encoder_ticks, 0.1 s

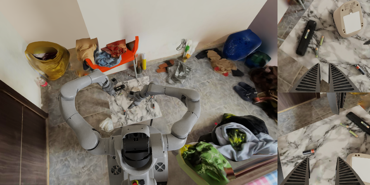R joints 23 -43 -91 -112 66 -56 10, 449 43 89, 10 46 -88, 97 -24 -2, 72. L joints -58 40 128 -91 -102 55 -2, 536 186 117, 12 -12 -99, -70 -71 0, 24. Camera -164 -7 1408, 48 -3 -87, -6 -100 -1
2312,1557,1018,769,2794,1416,2166,72,1386,2508,3501,1007,889,2673,2020,24

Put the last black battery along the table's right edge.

2284,1582,1015,761,2756,1424,2168,73,1386,2508,3501,1007,889,2673,2020,26
